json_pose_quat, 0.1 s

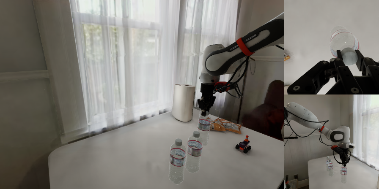R 539 -42 215, -3 3 -100, -1 100 3, 27. Camera 176 628 536, 78 -55 -29, -58 -82 -1
{"arm": {"position": [0.539, -0.042, 0.215], "rotation": [0.012, 0.006, -1.000, -0.016], "gripper": 0.027}}

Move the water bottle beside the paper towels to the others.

{"arm": {"position": [0.509, -0.013, 0.222], "rotation": [0.000, -0.002, -1.000, -0.002], "gripper": 0.000}}
